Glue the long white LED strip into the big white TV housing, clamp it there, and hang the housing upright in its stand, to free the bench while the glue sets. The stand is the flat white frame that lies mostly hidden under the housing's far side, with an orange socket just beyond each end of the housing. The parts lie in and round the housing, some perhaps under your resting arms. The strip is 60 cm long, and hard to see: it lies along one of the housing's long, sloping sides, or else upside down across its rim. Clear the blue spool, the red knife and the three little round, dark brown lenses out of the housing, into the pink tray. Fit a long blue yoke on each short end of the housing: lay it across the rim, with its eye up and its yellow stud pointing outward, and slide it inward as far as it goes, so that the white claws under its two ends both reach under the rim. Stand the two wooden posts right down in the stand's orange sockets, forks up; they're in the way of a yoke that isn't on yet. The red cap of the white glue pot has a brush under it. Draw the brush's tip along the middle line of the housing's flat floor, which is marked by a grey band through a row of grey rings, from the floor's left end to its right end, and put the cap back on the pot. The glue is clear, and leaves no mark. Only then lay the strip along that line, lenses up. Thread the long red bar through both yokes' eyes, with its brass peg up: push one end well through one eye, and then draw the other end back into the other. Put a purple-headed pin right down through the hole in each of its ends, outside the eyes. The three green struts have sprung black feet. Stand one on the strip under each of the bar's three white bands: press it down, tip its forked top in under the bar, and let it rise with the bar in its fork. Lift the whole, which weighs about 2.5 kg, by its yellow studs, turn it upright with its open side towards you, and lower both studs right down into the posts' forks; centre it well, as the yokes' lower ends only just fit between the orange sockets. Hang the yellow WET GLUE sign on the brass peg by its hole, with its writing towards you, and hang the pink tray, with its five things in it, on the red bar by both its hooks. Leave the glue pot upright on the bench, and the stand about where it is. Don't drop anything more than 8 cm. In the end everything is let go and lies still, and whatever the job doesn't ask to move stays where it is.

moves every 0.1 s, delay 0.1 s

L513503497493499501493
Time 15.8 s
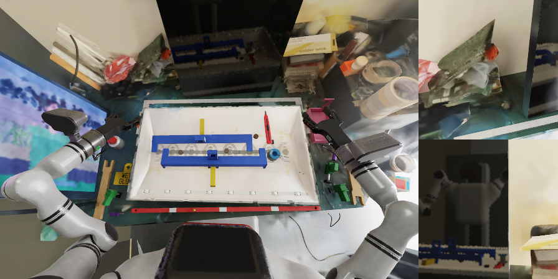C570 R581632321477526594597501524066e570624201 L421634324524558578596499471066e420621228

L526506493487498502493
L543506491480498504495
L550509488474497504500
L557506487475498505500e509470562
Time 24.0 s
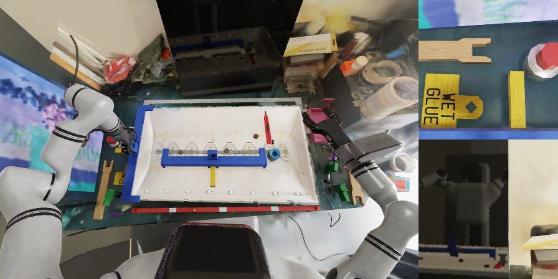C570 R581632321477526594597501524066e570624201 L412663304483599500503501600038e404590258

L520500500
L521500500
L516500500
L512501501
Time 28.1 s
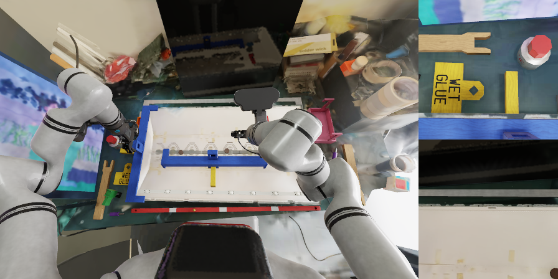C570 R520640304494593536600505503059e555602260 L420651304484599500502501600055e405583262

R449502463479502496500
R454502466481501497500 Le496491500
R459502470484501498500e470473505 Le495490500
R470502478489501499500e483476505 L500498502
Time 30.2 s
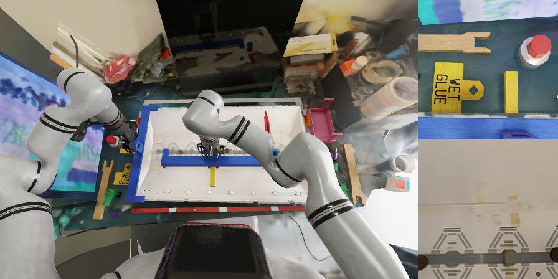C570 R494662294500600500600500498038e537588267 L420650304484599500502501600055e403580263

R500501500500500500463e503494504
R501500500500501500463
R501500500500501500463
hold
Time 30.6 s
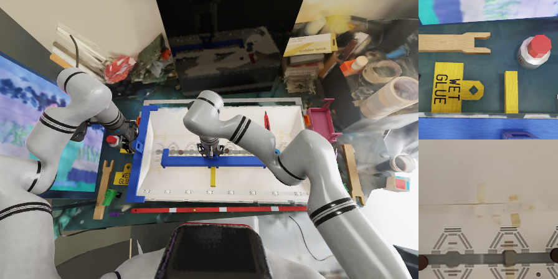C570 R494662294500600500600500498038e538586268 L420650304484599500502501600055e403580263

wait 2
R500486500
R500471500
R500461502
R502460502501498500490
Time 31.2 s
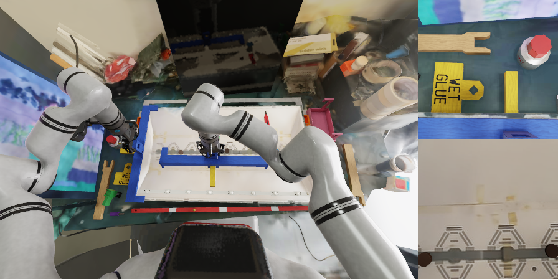C570 R494653293500600499600500497038e539583269 L420650304484599500502501600055e403580263

R512468503501493500490
R522477503502489501490
R540488503502484501490e544499508
R550495504502480502490e556502505
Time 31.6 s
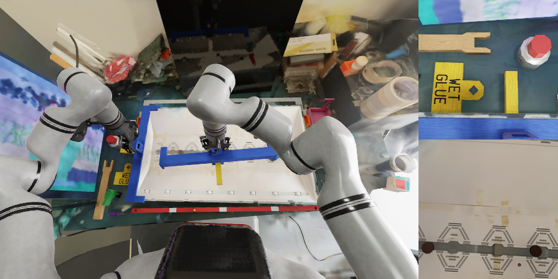C570 R502644294499600501599501514038e548580271 L420650304484599500502501600055e403580263

R558499506502479502490
R559500505502478502490
R560500504502478502490
R559500504503478502490
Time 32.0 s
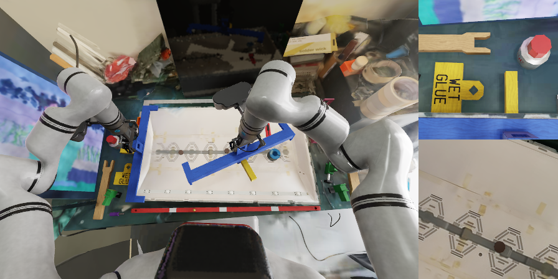C570 R521643295495600503590503543038e568581270 L420650304484599500502501600055e403580263

R559500505503478502490e558492480
R558500504502478502490e555489476
R559499505503479502490
R558499504503479502490
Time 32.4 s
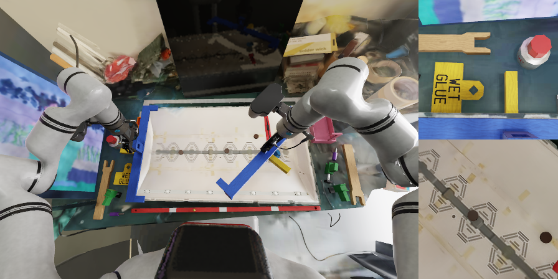C570 R547644296490599504566504575038e591579261 L420650304484599500502501600055e403580263

R558499504502479502490
R559499504502479502490
R558499504503479502490
R558499503502479502490
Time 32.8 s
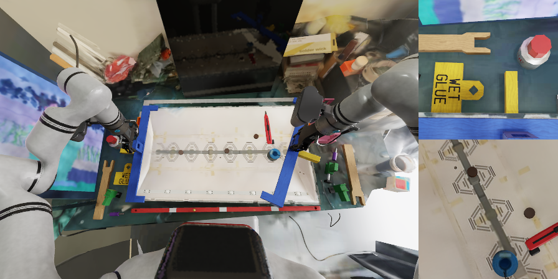C570 R567643297486599503539503592038e602577252 L420650304484599500502501600055e403580263

R552500503502481502490
R547500503502483502490
R536502503502487502490
R529504503501491501490
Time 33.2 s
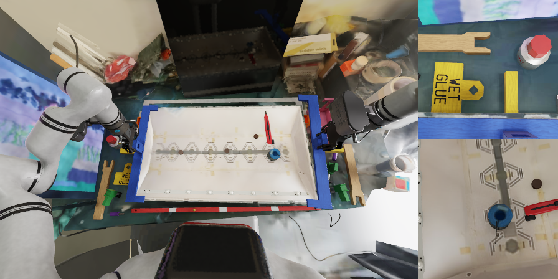C570 R589644298482598501509501600038e607573246 L420650304484599500502501600055e403580263

R515510502501494501490
R506514501
R500510501
R501504500
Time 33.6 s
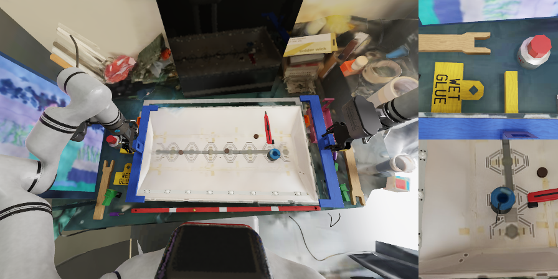C570 R593648298481598500504500600038e607574246 L420650304484599500502501600055e403580263

hold
hold
R499512502
R497523502
R497528500
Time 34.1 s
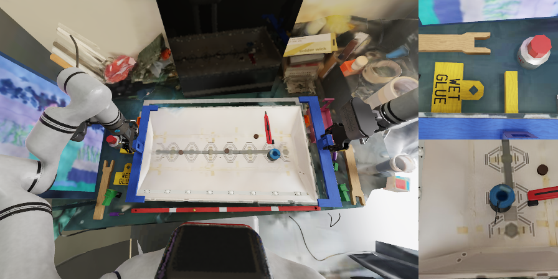C570 R593651299481598501503500600038e607575246 L420650304484599500502501600055e403580263

R499526500
R500521500
R499518499
R499510500
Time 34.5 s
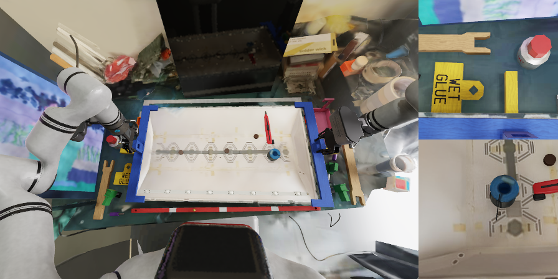C570 R592661299481598501503500600038e606580246 L420650304484599500502501600055e403580263

R500504500
hold
hold
hold
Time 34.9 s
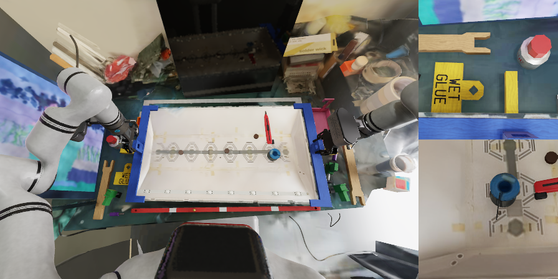C570 R592662298481598501504500600038e606581245 L420650304484599500502501600055e403580263

R494500500
R487501500
R482501500
R482501500
R483501500
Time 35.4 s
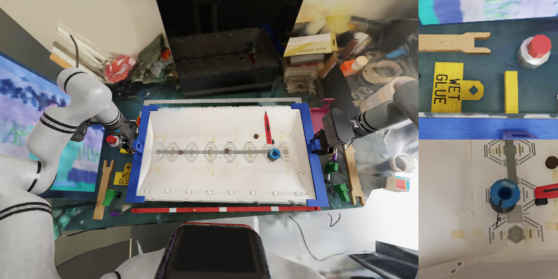C570 R588662299482598501504500600038e605582246 L420650304484599500502501600055e403580263

R485501500
R484501500
R483501500
R487500500
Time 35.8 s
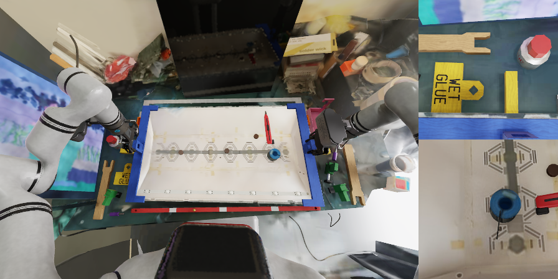C570 R585662299483598501504500600038e605583246 L420650304484599500502501600055e403580263

R492500500
R493500500
R494500500
R494500500
R494500500
R494500500
R494500500
R497500500500500501519
R500500500500500500519
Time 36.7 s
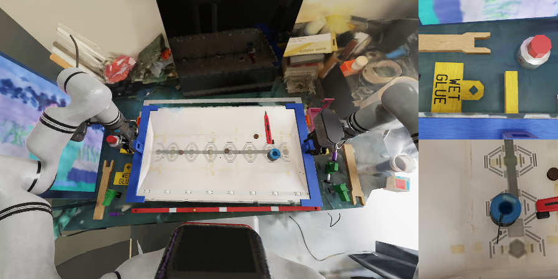C570 R584662299483598501504500600039e604583246 L420650304484599500502501600055e403580263

R500500500500500500517
hold
R503487500
R505474500
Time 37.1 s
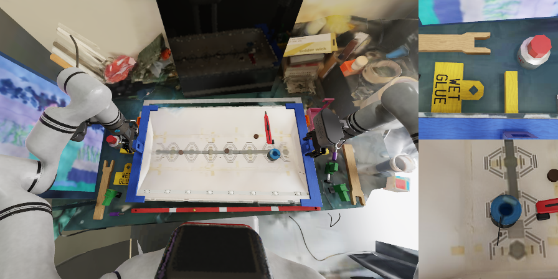C570 R584661298483598500504500600056e605582246 L420650304484599500502501600055e403580263

R503468501501502500480
R502468501501505500480
R495477501501511500487
R489485502501516501500
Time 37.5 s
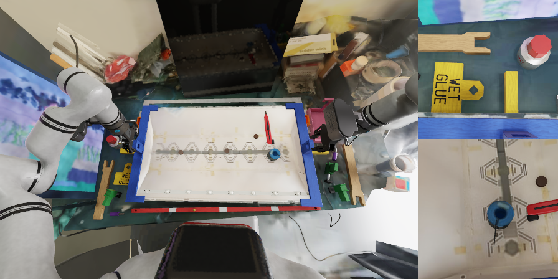C570 R584649299483598504514499599036e607578246 L420650304484599500502501600055e403580263

R483489502501521502500
R480489502502526501500
R478493503502527501500
R477497503502528501500
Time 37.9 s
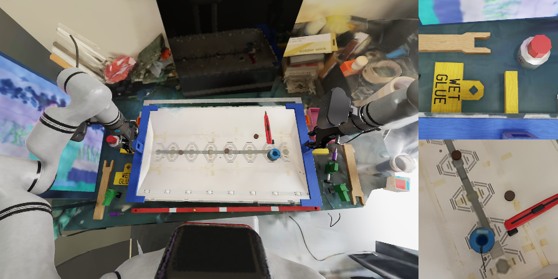C570 R576645301484598512549498587036e607578244 L420650304484599500502501600055e403580263

R477500504503529501500
R476500504503528501500
R476502503502528502500
R475504503502527501500
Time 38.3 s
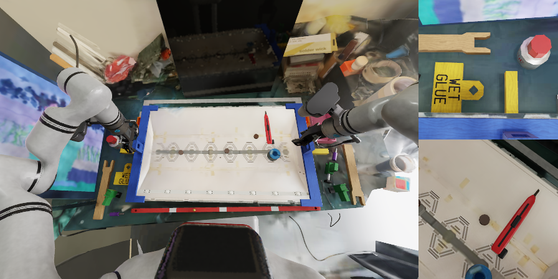C570 R567645302489597521583497556036e605583245 L420650304484599500502501600055e403580263

R476516503502526501500
R476527504503525501500e477531508
R479533502502522501500e476533504
R480533500501518501500
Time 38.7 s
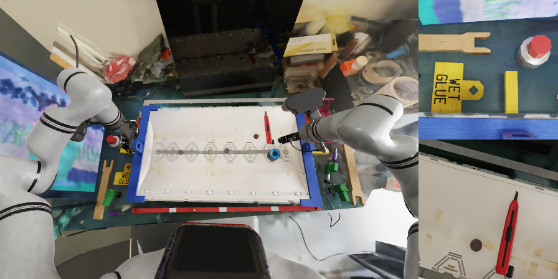C570 R560652304497596527597496525036e599590248 L420650304484599500502501600055e403580263

R486526500501514501500
R488519501501510501500
R494510500500505501500
R497504499
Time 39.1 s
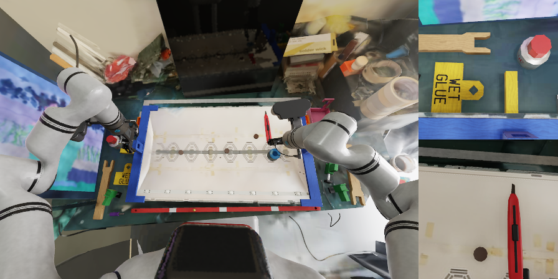C570 R554662304501596528600497506036e592598249 L420650304484599500502501600055e403580263

hold
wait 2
R499507511
R499515522
R497519529
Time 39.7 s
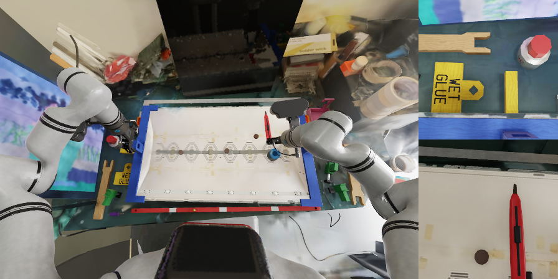C570 R555665309501596528600498506036e590599250 L420650304484599500502501600055e403580263

R496522530
R497523524
R497523516
R498521509
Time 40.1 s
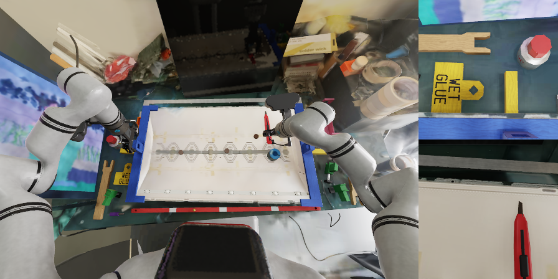C570 R555675318501596528600498505036e586600253 L420650304484599500502501600055e403580263

R498518507
R499510503500500500464
R499503501500500500464
R499500501500500500476
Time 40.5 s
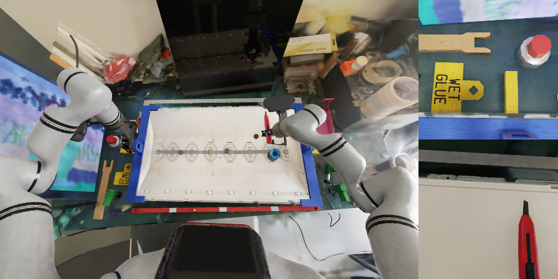C570 R554679320500596528600498505019e584601253 L420650304484599500502501600055e403580263

R499500501500500500481
R499500500500500500481
R499500500500500500481
hold
R500485501
R501471501
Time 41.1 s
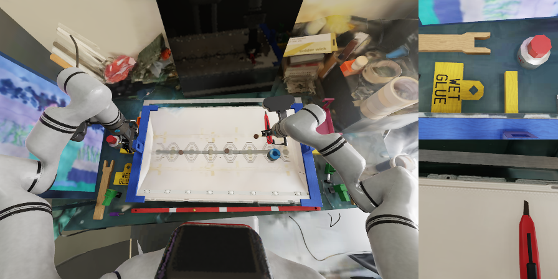C570 R554678319500596527600498505019e585599254 L420650304484599500502501600055e403580263

R515459504500498497490
R529458503499497494490
R549465505499496491490
R560474505498495490490
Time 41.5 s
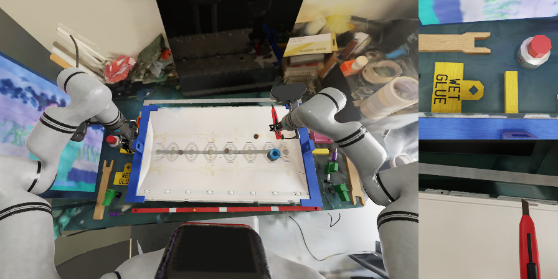C570 R562664320504596526599493509019e588593256 L420650304484599500502501600055e403580263

R571486504497496488490
R572493505497495488490
R572498504497495488490
R571498505497495488490
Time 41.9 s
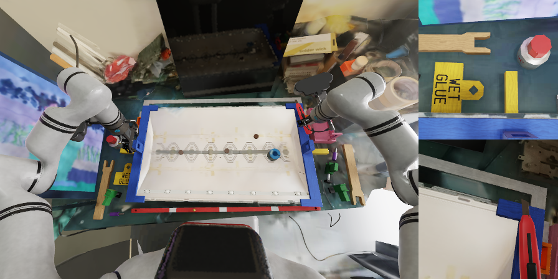C570 R592660322519595523595476520019e595585255 L420650304484599500502501600055e403580263

R563502504498496489490
R555506504498497491490e502501498
R535517502499498494490e497509499
R518527501500500497490
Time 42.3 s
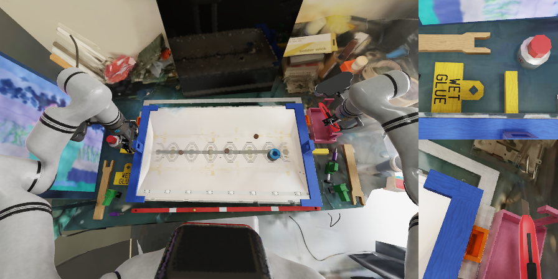C570 R614662323531593521590464526019e597584254 L420650304484599500502501600055e403580263

R504529500
R502525499
R499514500
R499505499
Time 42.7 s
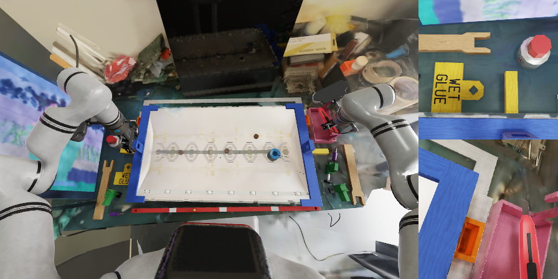C570 R615672323531593521590464526019e595588253 L420650304484599500502501600055e403580263

hold
hold
R499512501501498501490
R499525501502497503490
R499530497
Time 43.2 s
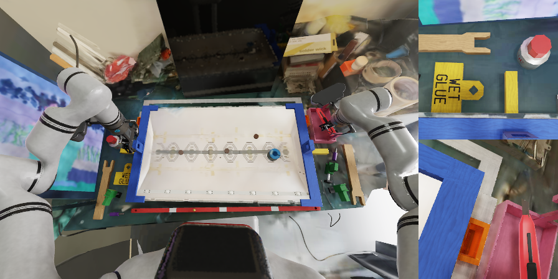C570 R615676324529593524589465528019e595590253 L420650304484599500502501600055e403580263

R499527498
R498515500
R498504501
R499499502
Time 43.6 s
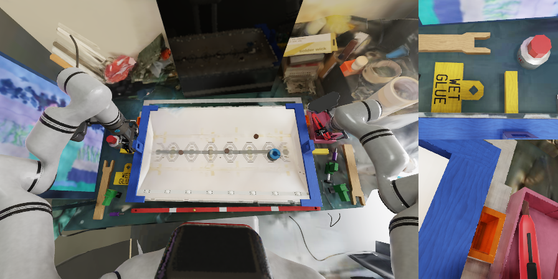C570 R615683323528593523590466528019e593593252 L420650304484599500502501600055e403580263

hold
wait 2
R500500500500500500514
R500500500500500500510
R500500500500500500508
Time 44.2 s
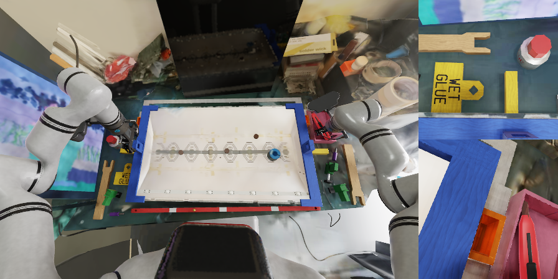C570 R615683323528593524590466528024e593593252 L420650304484599500502501600055e403580263

hold
R496486496
R492472493
R489454488501498501531
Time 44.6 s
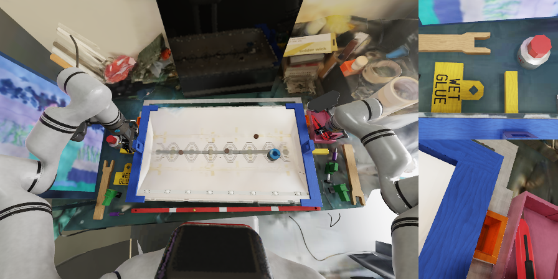C570 R612678323527593524590466528029e596591250 L420650304484599500502501600055e403580263

R487444483501497502531
R487439480502494505521
R487439479503492507505
R485450474504490509500
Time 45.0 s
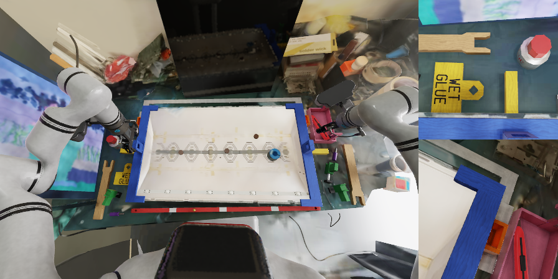C570 R604654316518594530589472535059e606585241 L420650304484599500502501600055e403580263

R480461471504488511500
R472481463505484514500
R466493459507481516500e513514441
R461502452506480519500e504523435
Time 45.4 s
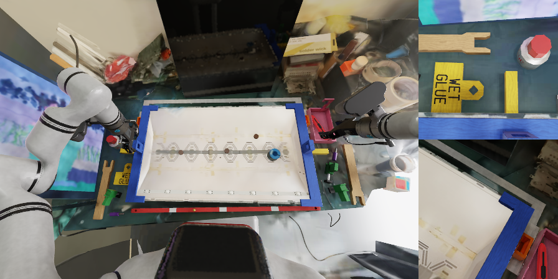C570 R592643304491591540582484555060e613583224 L420650304484599500502501600055e403580263

R457503451506480521500
R460505456506483520500
R465506462505485518500
R475513474503490513500
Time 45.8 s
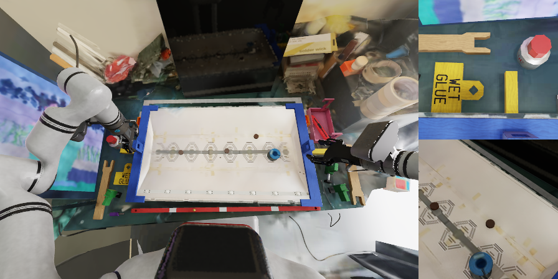C570 R576644287457581541565496576060e612591204 L420650304484599500502501600055e403580263

R485520483501495508500
R492523492500498504500
R497522498
R499513500
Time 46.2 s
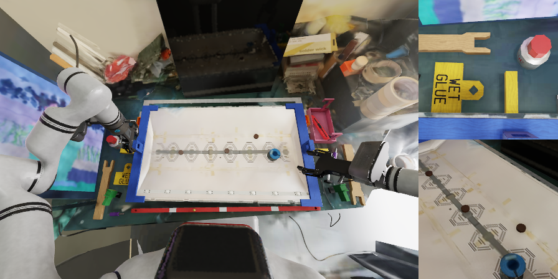C570 R572651283450577539562500579060e608596199 L420650304484599500502501600055e403580263

R499504499
hold
hold
R490508507
R481515514
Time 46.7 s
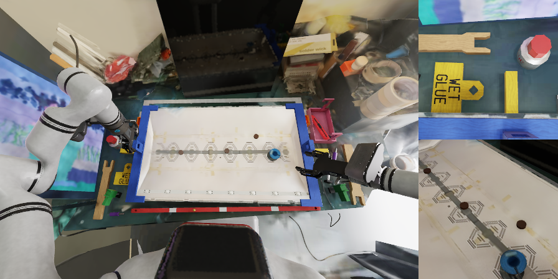C570 R571655284450577539562500578060e606599201 L420650304484599500502501600055e403580263

R472521520
R470524523
R475524518
R483522512
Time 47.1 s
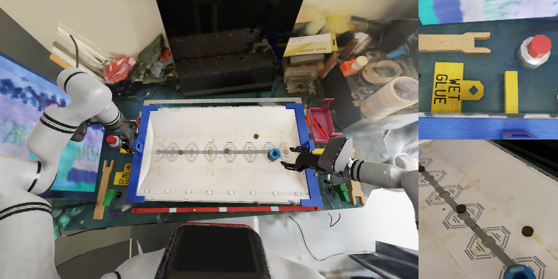C570 R561664292450577539562500579060e603605206 L420650304484599500502501600055e403580263

R488523509
R488524509
R488520509
R488516508
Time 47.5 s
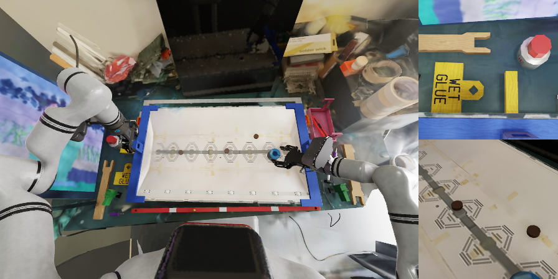C570 R557673295450577539562500578060e599609209 L420650304484599500502501600055e403580263

R492508506501501500460
R496502502500500500460
R499500500500500500460
R500500499500500500460
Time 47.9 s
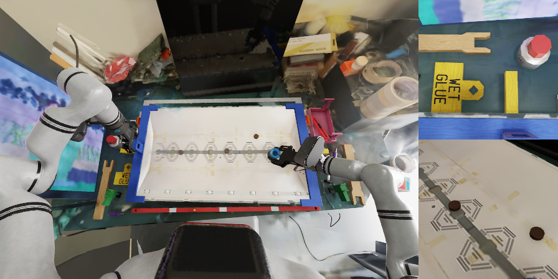C570 R555675297450577540562500578044e597611210 L420650304484599500502501600055e403580263

R500500499500500500460
R500500499500500500460
hold
R500486500
R500471500
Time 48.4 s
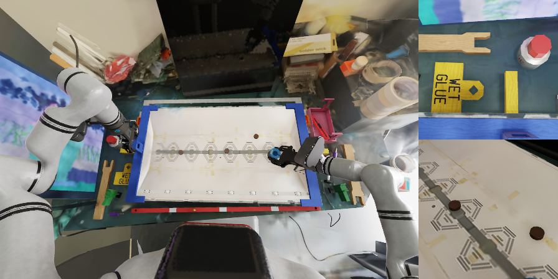C570 R555674296450577540563500578044e598610211 L420650304484599500502501600055e403580263

R505464509501504499490
R510465515500509498490
R520464528501516497490
R527462537502520496490
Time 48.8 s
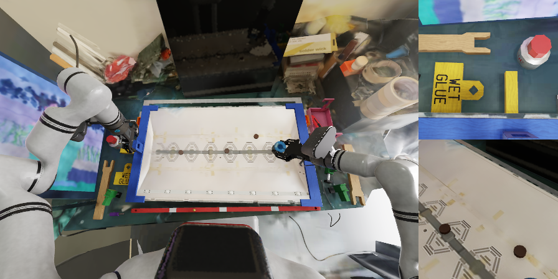C570 R559659303457577546574500568044e601607214 L420650304484599500502501600055e403580263

R536470541503523497490
R542478541502523498490
R552494539501525499490
R556503538501526499490
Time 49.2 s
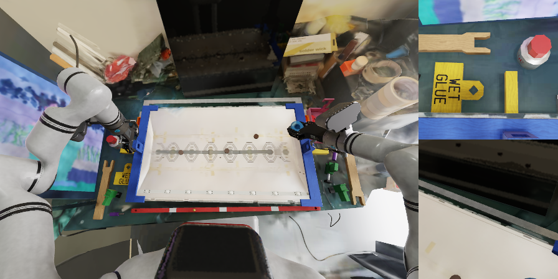C570 R573651317475577558591497542044e602605220 L420650304484599500502501600055e403580263

R557513534500527501490
R555514535501526501490
R554519533501526501490
R551520532501525501490
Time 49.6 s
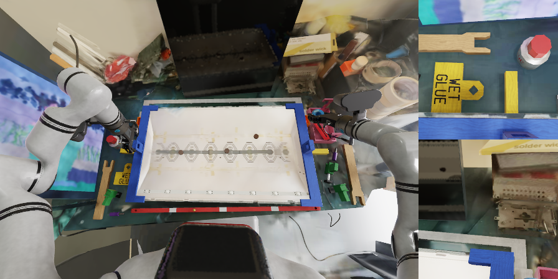C570 R601657333502577564600498499044e599606228 L420650304484599500502501600055e403580263

R543519527501522501490
R536516525501518501490
R525512519500513501490
R518507514500509500490
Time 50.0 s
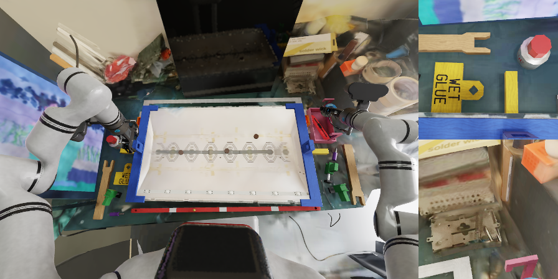C570 R617665341518577561596500472044e594606237 L420650304484599500502501600055e403580263

R508502509501504500490
R502500503
hold
hold
